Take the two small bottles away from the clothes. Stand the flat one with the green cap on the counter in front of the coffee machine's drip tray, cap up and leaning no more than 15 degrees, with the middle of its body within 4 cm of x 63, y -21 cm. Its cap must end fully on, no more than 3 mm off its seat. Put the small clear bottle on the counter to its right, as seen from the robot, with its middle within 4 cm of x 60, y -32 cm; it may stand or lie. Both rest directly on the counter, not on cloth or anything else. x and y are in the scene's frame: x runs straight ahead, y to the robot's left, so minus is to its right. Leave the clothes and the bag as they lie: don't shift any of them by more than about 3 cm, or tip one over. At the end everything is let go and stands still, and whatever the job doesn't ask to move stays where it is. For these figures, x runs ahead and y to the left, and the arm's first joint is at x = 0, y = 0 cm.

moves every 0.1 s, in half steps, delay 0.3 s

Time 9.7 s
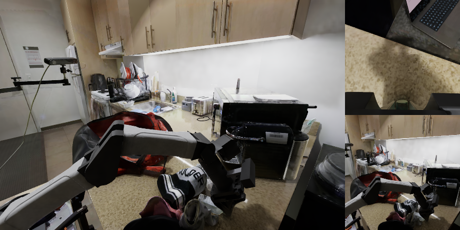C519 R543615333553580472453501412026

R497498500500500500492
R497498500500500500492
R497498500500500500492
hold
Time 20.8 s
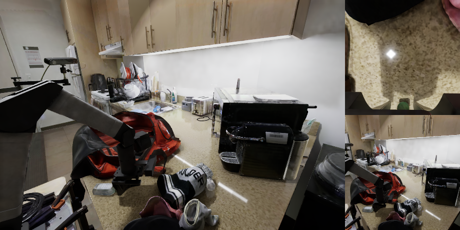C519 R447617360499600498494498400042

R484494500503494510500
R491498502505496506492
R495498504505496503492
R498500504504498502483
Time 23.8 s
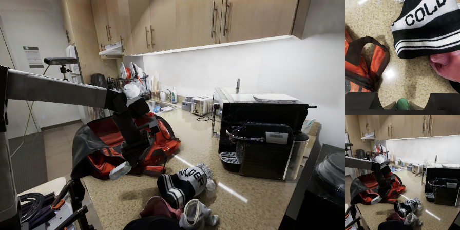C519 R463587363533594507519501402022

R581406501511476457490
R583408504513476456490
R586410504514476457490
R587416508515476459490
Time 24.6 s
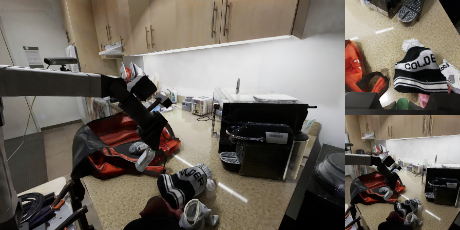C519 R485570363556579524539501408022

R603456521516478463490
R603468521516480466490
R602470522516480466490
R602472522516482466490
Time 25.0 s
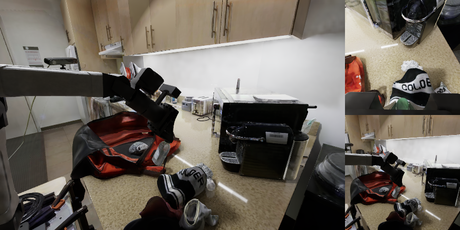C519 R498563364564568536548501412022

R602470522516484466490
R602470522517484468490
R600470521517484468490
R599470519517486468490
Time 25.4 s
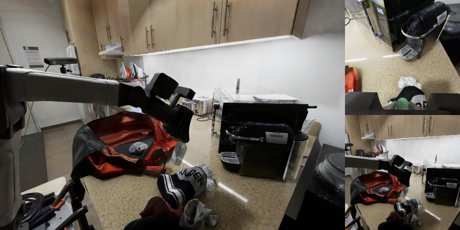C519 R512564365567559545555502416022

R599472519517486468490
R599472519517486468490
R598474518517486468490
R594482516517486470490
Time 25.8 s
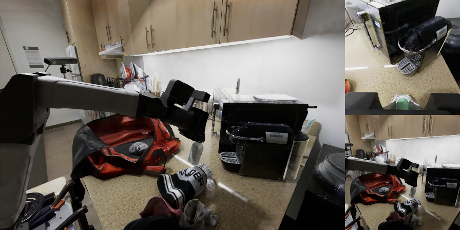C519 R527566368569549553560503420022

R590488514517488470490
R580504515515488472490
R572516515515490472490
R557530513514492476490
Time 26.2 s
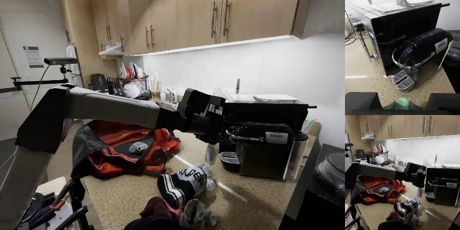C519 R541568370570538560564503424022

R547538513512494477490
R533540509512496480490
R524536507510498481490
R514528501509500485490
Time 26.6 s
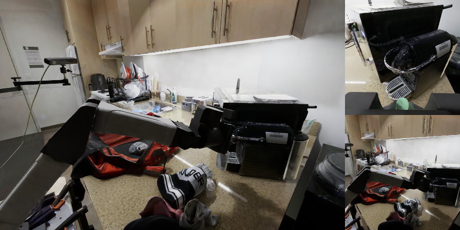C519 R550577372569530566568503427022

R512530498508500488490
R510528497507502489490
R507528496506502492490
R506528495505502493490
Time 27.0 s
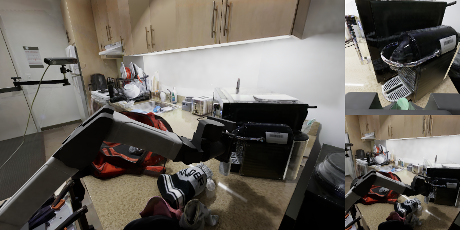C519 R553585373569524568570501428022

R505520493505502496490
R503516495505502496490
R505516493505502496490
R503520495505502496490
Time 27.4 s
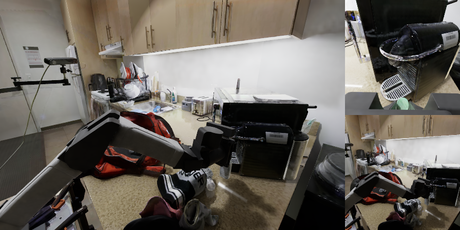C519 R554589374570521568570500429022

R502526493
R502528493
R501522492
R501512492
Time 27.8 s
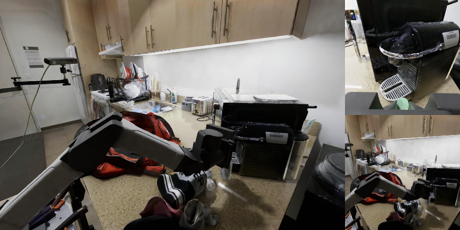C519 R554591374570520569570500429022

R501506492
R502504493
R501506492
R501506492
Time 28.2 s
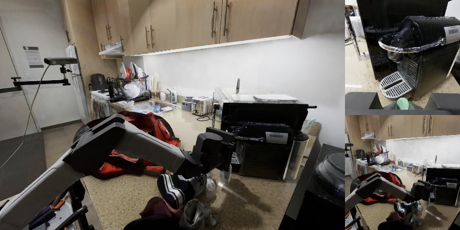C519 R554593374570520569570500429022

R501506492
R501504494
R500504497
hold
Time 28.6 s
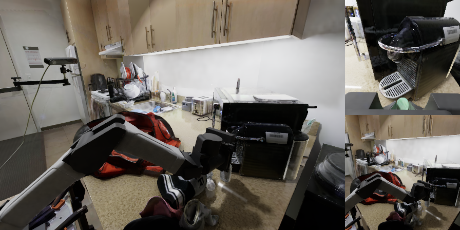C519 R554594374570519569570500429022

hold
hold
hold
R500502500500502500540
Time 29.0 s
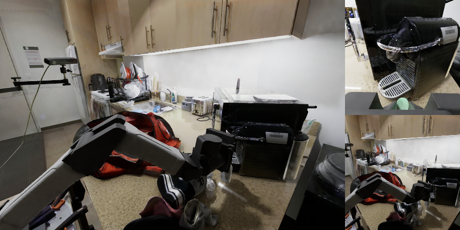C519 R554594373571518569570500428022

R500504500500502500540
R500504500500502500532
R500502500498502501511
hold
hold
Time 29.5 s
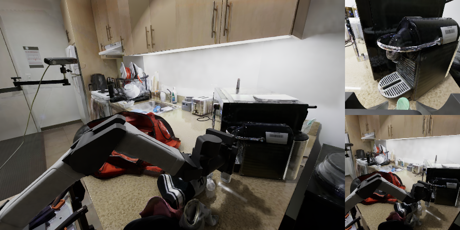C519 R554594373571518568570500428051

hold
hold
hold
R492492494
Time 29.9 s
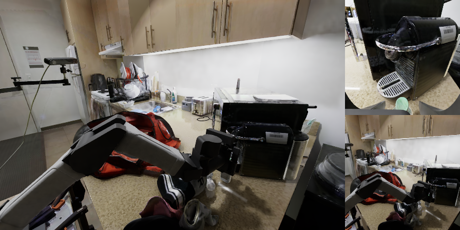C519 R555594373572518568569500427062

R485486489
R480476483
R478454482
R482420468502490493500
R485398453501482492500
R490402441499468496500
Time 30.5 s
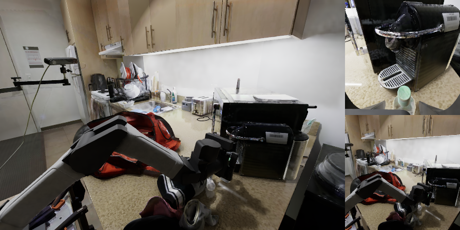C519 R552599372571522567568502427062

R492422434494456499500
R486448442491446505494
R477468454491440508494
R459510472487436513495
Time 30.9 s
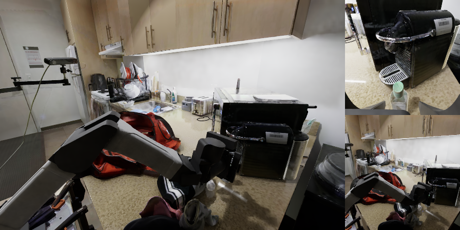C519 R551594363566524571573504431062

R441558482485436520500
R424592496485442526500
R420594507488450526500
R425574513492458519500
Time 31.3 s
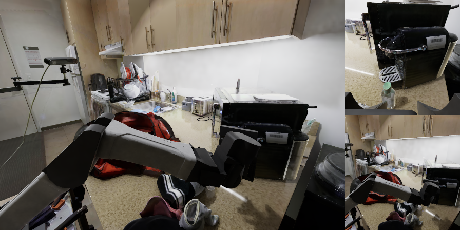C519 R554583352550526583586499449054

R446538511496470511500
R459516510500474503500
R472504510500478497500
R478504511500480497500
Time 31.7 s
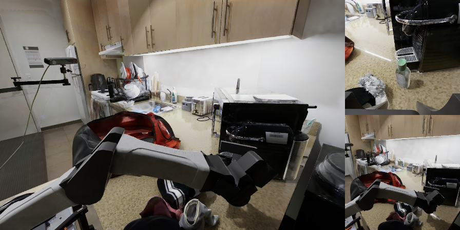C519 R545598351528537589594508467053

R478510511500484497500
R478514511500484500500
R478514511500486500500
R479514512500486500500
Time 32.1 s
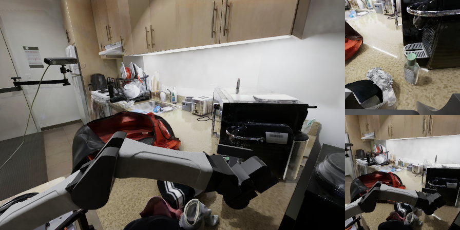C519 R542600352521539590596508474053

R480510514502486499500
R487502513503488497500
R493494514505490496500
R495490512505492496500
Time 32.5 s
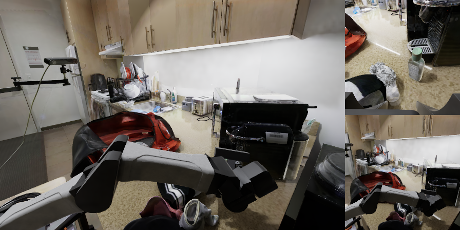C519 R539604351516542590597509479053

R496488511505494496500
R497488513505494496500
R499488511506494495500
R499488511505494496500
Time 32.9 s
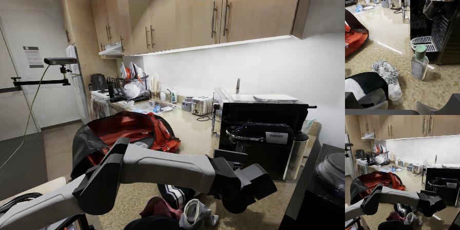C519 R538605351513542590598510481053

R499492508503496497500
R500496503
R498502501
hold
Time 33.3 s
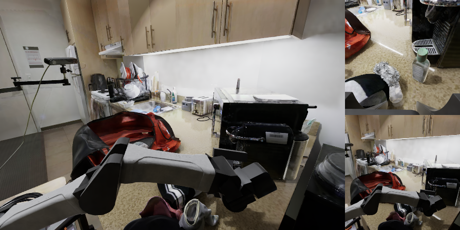C519 R538603353512540591598509483053

hold
hold
hold
hold
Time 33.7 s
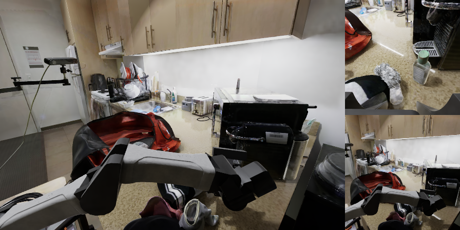C519 R538603353511540591598509484053

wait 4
R496516508500496497500
R492530519501492494500
R490542529501488494500
R488550533501486494500
R489550530501486494500
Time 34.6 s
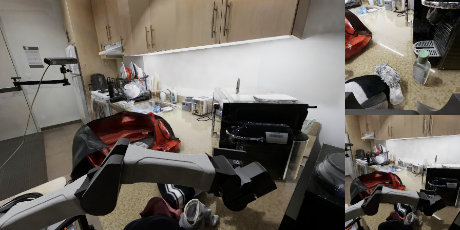C519 R538603353511540591598509484053

R491534523501490494500
R497514515502492493500
R500502513502494493500
R502504512502494493500
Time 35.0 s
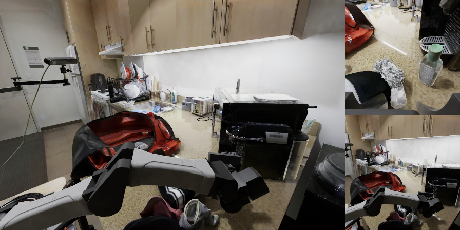C519 R536611358506540591599507490053

R499510514502496496500
R496514517
R496514517
R495512512
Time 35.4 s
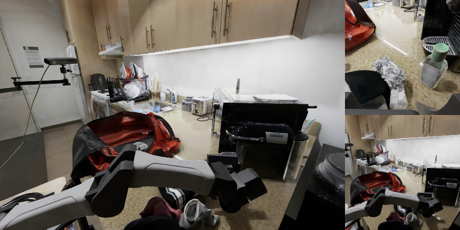C519 R536613359505540592600505492053

R496506508
R497500505
R498498504
R498498504502498499495
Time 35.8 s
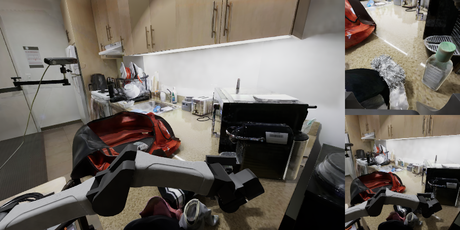C519 R536615361504540592600504494053

R498496504502498499495
R498496504502498499490
R498496504501500502490
R500496503500500500490
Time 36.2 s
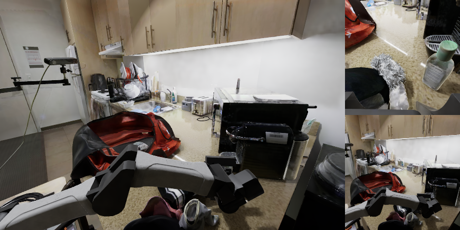C519 R535615361504540592600504494048

R500496500500500500490
R500496500500500500495
R502496499500500500490
R502496499500500500490
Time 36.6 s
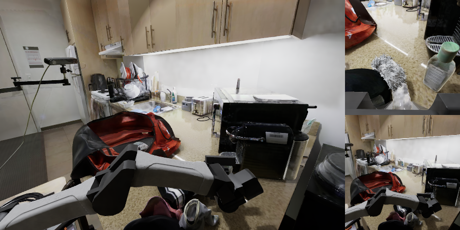C519 R535615362504539592600504494034

R502496499500500500495
R502498499500500500495
R502498499500500500495
R502500499500500500505
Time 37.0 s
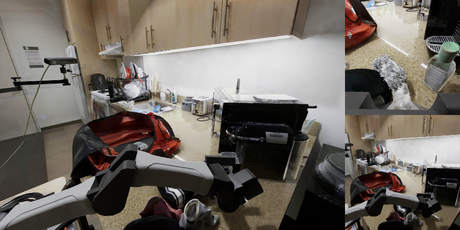C519 R535615362504539592600504494032

hold
R499508498
R497510500
R497508500
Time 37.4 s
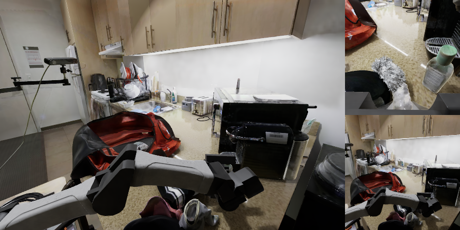C519 R535614362504539592600503494032

R499506498
R499504498
R499504498
hold
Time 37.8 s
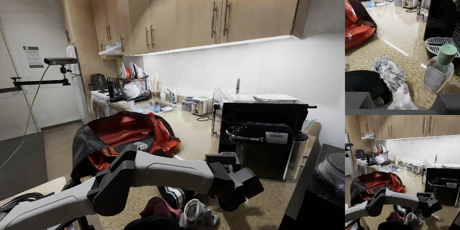C519 R535614362504539592600504494032

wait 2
R507496489500506500500
R513488479497512500500
R525480471496518498500
R536474465490526500500
R560468450486540499500
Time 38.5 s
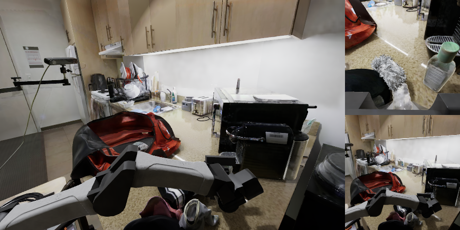C519 R535615362504538592600504494032

R580464437482552497500
R598458427479562494500
R608450424480566491500
R608448426480566491500
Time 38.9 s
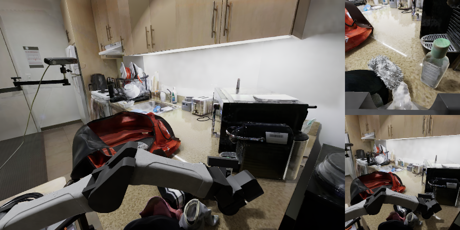C519 R537615360509538592599508487032

R597446435482562491500
R583444444485554491500
R574452452488546492500
R565460456490540490500
